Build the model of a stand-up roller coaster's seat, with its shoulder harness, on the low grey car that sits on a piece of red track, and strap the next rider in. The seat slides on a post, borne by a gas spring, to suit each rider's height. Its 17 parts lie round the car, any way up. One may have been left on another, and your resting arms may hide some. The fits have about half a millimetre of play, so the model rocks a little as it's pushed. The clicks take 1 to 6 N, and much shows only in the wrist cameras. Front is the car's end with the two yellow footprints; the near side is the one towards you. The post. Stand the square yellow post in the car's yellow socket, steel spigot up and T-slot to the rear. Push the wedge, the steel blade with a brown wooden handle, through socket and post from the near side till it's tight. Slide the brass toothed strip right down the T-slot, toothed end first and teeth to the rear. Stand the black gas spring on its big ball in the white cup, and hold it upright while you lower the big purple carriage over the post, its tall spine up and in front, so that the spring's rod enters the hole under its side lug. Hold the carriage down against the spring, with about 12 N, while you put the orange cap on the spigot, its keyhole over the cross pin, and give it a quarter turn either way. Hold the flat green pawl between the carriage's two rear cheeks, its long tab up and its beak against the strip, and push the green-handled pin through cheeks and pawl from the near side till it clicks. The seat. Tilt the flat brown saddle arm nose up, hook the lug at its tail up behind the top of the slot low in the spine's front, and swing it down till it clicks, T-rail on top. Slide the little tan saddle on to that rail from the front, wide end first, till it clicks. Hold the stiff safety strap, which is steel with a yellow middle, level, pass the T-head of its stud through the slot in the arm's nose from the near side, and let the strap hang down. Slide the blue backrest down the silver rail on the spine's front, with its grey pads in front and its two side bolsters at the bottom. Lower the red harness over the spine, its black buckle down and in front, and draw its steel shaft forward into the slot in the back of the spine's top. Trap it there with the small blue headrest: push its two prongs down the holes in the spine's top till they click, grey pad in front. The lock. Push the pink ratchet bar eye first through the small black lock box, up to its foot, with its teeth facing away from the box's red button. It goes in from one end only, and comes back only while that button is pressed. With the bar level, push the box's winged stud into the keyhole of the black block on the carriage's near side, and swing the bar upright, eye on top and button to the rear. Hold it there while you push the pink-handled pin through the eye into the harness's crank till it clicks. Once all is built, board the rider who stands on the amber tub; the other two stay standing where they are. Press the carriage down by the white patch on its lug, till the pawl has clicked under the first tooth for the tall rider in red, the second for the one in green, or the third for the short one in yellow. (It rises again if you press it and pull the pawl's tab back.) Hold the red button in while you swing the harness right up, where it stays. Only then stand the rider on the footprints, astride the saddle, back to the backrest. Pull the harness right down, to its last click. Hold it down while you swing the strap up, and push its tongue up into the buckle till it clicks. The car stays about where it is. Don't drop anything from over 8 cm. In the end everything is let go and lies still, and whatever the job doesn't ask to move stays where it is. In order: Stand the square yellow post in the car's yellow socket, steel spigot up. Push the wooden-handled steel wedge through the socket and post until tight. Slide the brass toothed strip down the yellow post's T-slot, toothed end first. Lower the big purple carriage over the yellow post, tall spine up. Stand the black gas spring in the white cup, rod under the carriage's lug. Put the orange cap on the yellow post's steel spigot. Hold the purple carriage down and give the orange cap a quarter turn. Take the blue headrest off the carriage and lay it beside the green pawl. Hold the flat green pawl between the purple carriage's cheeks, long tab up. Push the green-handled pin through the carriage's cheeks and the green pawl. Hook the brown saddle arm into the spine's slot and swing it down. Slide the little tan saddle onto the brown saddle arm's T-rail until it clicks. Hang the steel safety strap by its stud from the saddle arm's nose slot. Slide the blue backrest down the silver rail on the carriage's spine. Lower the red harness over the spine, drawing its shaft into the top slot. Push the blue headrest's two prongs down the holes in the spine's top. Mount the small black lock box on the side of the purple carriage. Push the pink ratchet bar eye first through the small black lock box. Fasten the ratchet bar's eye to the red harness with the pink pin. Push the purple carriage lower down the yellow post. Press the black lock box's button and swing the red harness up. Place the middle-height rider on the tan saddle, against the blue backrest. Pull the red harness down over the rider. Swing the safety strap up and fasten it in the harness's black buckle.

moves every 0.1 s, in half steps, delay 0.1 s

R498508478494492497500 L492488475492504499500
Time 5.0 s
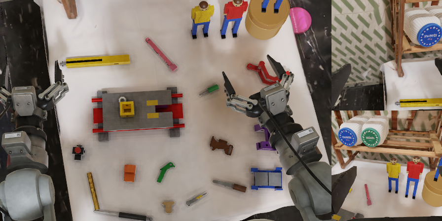C576 R542765343464528589593500537101e602739190 L431768345490530595599499510100e452757183

R496516455488482495500 L483474448482508498500
R500512462490486495500e560462500 L480466458488506501500e441474468
R515506465490486495500e564456502 L482468456490508501500e435468465
R520506456486482495500 L486480440484512498500
R533506453485480492500 L477472431482512498500
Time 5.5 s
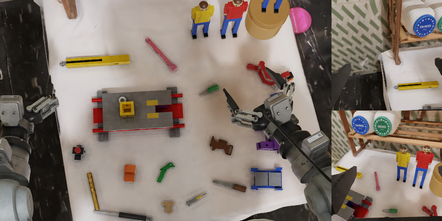C576 R543768333453538580586501550101e613731189 L428764333499544590600498502100e440750176

R542500462485480492500 L477478431484512500500
R553494471487480493500 L477484429484514500500e419426442
R557492475487480493500 L479494426484514498500e408406437
R558492480485480490500 L479504426484516500500
R562492486485480490500 L487516424484518498500
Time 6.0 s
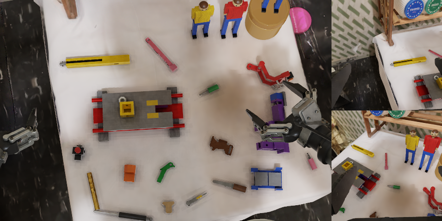C576 R554767325441550563575506566101e627718191 L424761315512556582599494489100e424734164

R563490490487482493500 L485518426486518497500e451404447
R565492490487482493500 L487524426486516497500e451396451
R565492490487482491500 L489534425484518498500
R565492492487482491500 L497536425486518495500
R551498491487484493500e540452538 L497524427488516495500e481422472
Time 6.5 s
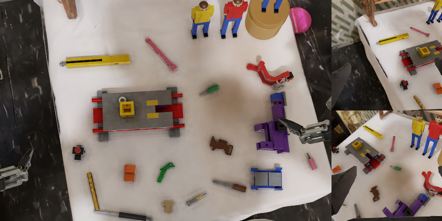C576 R568764321434560545562511577101e638707199 L424766298528563572595488473100e415714153

R539504492490488495500e533458531 L501516432488516495500e478422476
R527506489492490497500 L504510442490516497500
R521504490492492497500 L503508454492510497500
R513500495 L499506474496506500500
R506500499 L500498480496504498500e486464497
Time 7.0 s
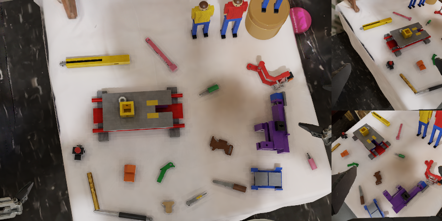C576 R574764319433565535556514582101e644700205 L426768285538567564591483463100e413701149

L502492480496506498500e484458496
Re506486503 L502492480496506500500
Re506484503 L502492484
L501492486498504500500
L505492486498506498500e490470501
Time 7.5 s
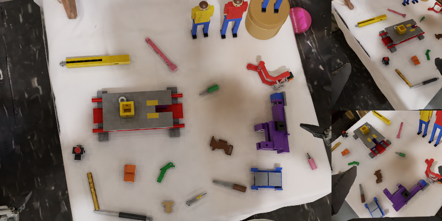C576 R574765319433565535556515581101e644699205 L427766281542567561589480460100e411695148

L503492486e488466501
L499496486496504500500
L499498492
hold
hold
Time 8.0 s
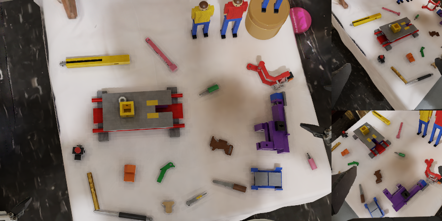C576 R574765319433565535556514581101e644699205 L427765279544568559588479457100e410691148

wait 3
L527514495501506508490
L553528489502510516490
L555518491503510510492
L551520513503510510486
L543534532502512518488
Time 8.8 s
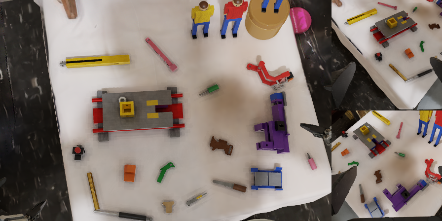C576 R574765319433565535556514581101e644698206 L434771279540572557588489453088e408690150

L560536540502516518492e431490566
L540520524501512510500e453486546
L533520527503512508488
L528528547505512513488
L535536556502516516491
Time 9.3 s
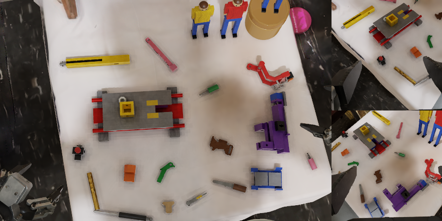C576 R574765319433565535556514581101e644698206 L443778288536576555583501444071e395686166

L523524534501510510500
L517524534503512510489
L517532548505516511489
L518538558505520515492
L507534527501514512500
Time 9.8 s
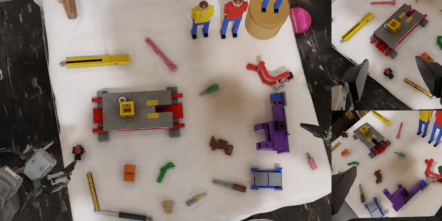C576 R574765319433565535556514581101e644698206 L448784302535577554575512435059e381672200

L512534525501514510489
L513536548503514512489
L516536566507518515492
L512524539503512508500
L506526537503512508489
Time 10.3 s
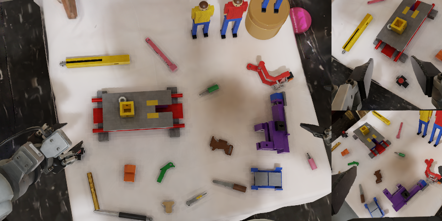C576 R574765319433565535556514581101e644698206 L452792312534579551565520427048e382665233

L509532551505516511489
L512536565507518513492
L506524545505510509500
L506524543503512508500
L507532551505516511500
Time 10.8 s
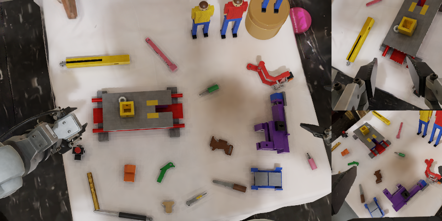C576 R574765319433565535556514581101e644698206 L454800322533581549554527420038e387667249

L509536569507518513500
L504526543503512508500
L502524542499512508500
L503532553497514510500
L505536571499518512500
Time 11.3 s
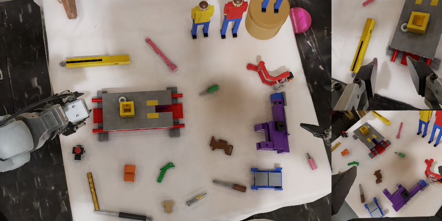C576 R574765319433565535556514581101e644698206 L456808335532583546540532414038e394671262

L501524546499510508500
L498524544495510508500
L501534550491514509500
L501536572493516511500
L497522548497510508500
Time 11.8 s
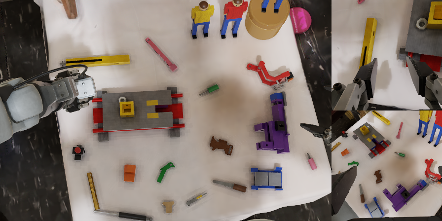C576 R574765319433565535556514581101e644698206 L457816348531588536526529408038e404675275

L495526546495508508500
L497534546491512509500
L500530556495514510500
L495522550497510508500
L493516527497504506500e534514521
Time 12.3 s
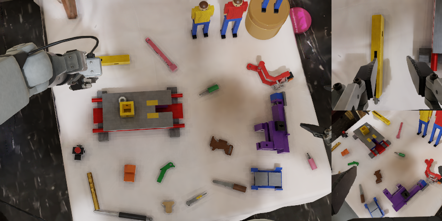C576 R574765319433565535556514581101e644698206 L457823358528592528515525404038e415681284

L498512524498504504500e530512519
L496514520498506504500
L494512523498506504500
L494512516498504504500
L496510516500504504500
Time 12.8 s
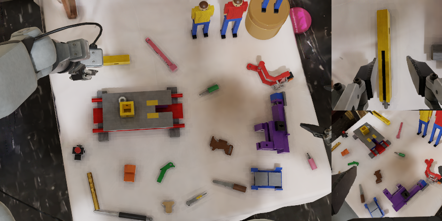C576 R574765319433565535556514581101e644698206 L457825363526593525511523403038e422685288

L499510514
L499510512498504502500
L497510512498504504500
L497506512
L497502506
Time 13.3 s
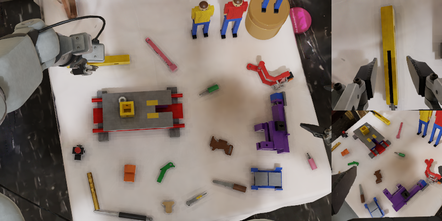C576 R574765319433565535556514581101e644698206 L457827366525594523508522403038e425688290

hold
hold
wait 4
L504512502510500499500
L508526505522500498500
L515542493519502496500
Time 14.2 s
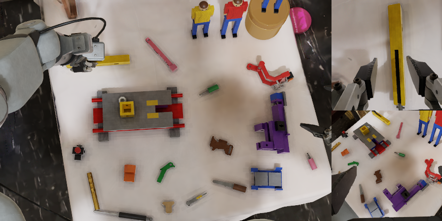C576 R574765319433565535556514581101e644698206 L457829369524592532508531405038e426690290

L517550492512502497500
L512538503508500499500
L509526507
L503510508502500500463
L501502506500500500463
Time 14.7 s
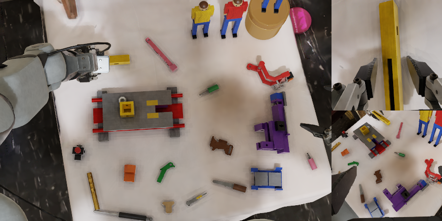C576 R574765319433565535556514581101e644698206 L459837368526589537507536407027e426697289

L502498502500500500474
L502498502500500500478
L502498502500498498478
L502500502500498498478
L502478502
L500456502
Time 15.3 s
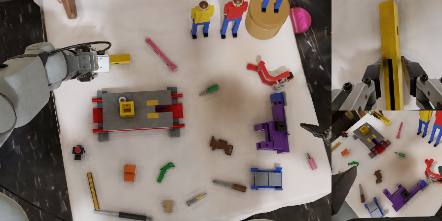C576 R574765319433565535556514581101e644698206 L460837368526590536507535407024e426695289

L500444504
L499444506
L502468502
L502488502
L502498498
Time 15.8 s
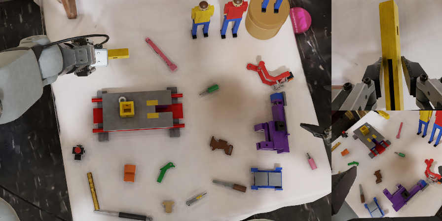C576 R574765319433565535556514581101e644698206 L460827369526589537507536407024e423688289

hold
hold
hold
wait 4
L500468500
L500438500
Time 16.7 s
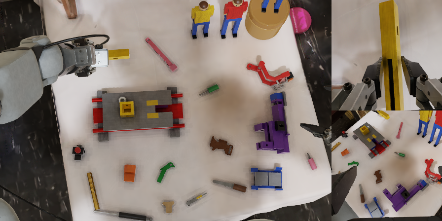C576 R574765319433565535556514581101e644698206 L460826368526589536508535407024e421684288

L500404504
L502390502
L506384501
L506384501
L504384498
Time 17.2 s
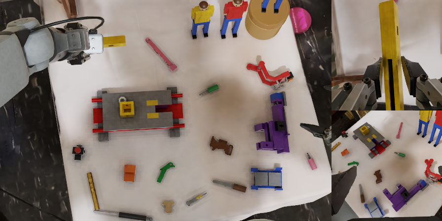C576 R574765319433565535556514581101e644698206 L459800368526589536508536407024e416666284

L504384500e473428465
L504384502e476432461
L506384503
L504384502
L502384502
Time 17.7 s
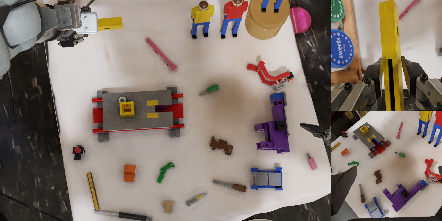C576 R574765319433565535556514581101e644698206 L459772368526590536508535407024e411649276

L502402502
L502422502
L500460500
L500488500
hold
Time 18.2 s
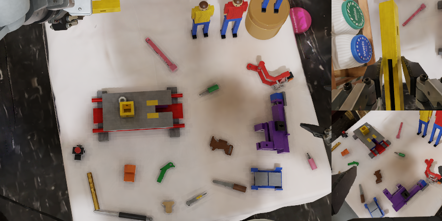C576 R574765319433565535556514581101e644698206 L460756369526589537508536407024e410639270

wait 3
L492502495e500496498
L471500489500498504490e495488489
L442496480499494508490e490478475
L412490471501492510490e486468460
L388490457501488510490e481460448
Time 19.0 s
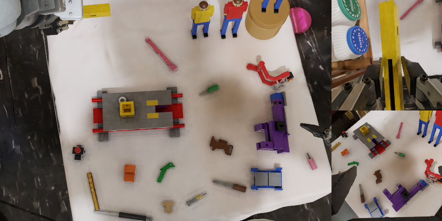C576 R574765319433565535556514581101e644698206 L450756365521590537510536407024e408636265

L369488439499484510490e478454436
L359488420497480510490e477452423
L359488404497478506490e476454413
L364492388496476502490e477458403
L376496373496474500490e478464395
